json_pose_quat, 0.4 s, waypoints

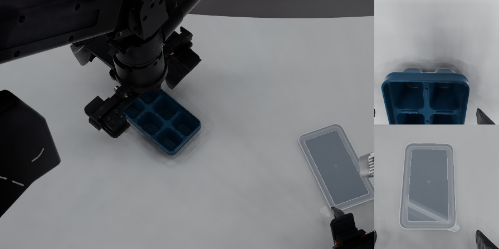R 263 -238 51, 59 25 -77, 40 -91 1, 87. L 386 52 37, 0 0 -100, 78 -62 0, 87. Camera 72 -24 684, 41 3 -91, 7 -100 0
{"right": {"position": [0.263, -0.238, 0.051], "rotation": [0.067, -0.920, -0.195, -0.334], "gripper": 0.087}, "left": {"position": [0.386, 0.052, 0.037], "rotation": [0.000, -0.901, -0.434, -0.001], "gripper": 0.087}}

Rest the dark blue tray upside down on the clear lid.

{"right": {"rotation": [0.066, -0.920, -0.195, -0.334], "gripper": 0.088}, "left": {"position": [0.386, 0.050, 0.033], "rotation": [-0.001, -0.901, -0.433, -0.001], "gripper": 0.051}}
